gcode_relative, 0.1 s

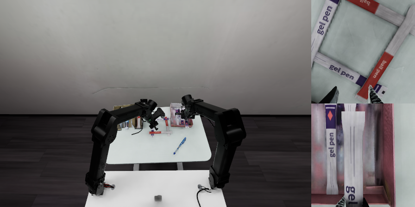R 407 -227 99, 31 -3 -95, -8 -100 0, 17. L 371 12 80, 12 -25 -96, -89 -46 1, 33. Camera -87 -9 863, 64 0 -77, -4 -100 -3

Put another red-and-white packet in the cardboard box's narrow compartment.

T1 G91 G1 X0.0 Y0.0 Z0.0 A0.0 B0.0 C0.0 S1.2
T2 G91 G1 X-8.7 Y-9.3 Z-9.9 A-0.2 B0.1 C-7.5 S34.1
